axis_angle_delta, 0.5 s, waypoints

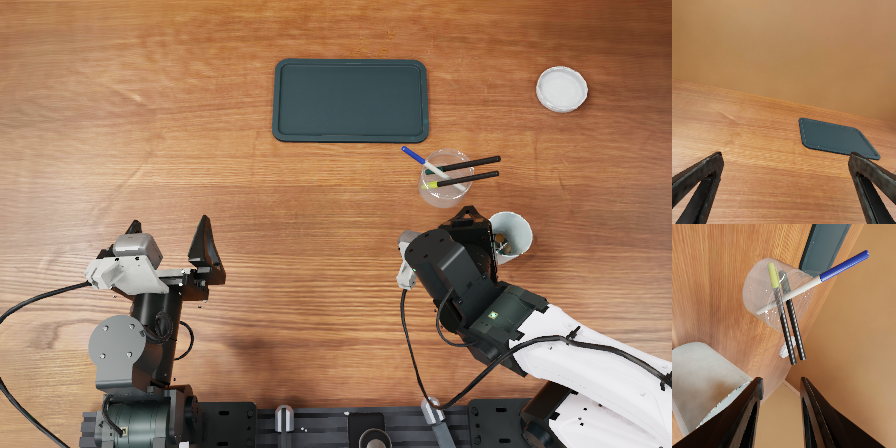R 274 -158 114, 82 -23 -53, 57 26 78, 25. L 242 243 190, 99 -5 -9, -3 -97 22, 93. Camera 8 36 881, 32 0 -95, -1 -100 0

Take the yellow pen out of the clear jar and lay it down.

right position: 3.6 -1.5 -1.2; rotation: -1.00 0.04 0.04 18.3; gripper: 2.4
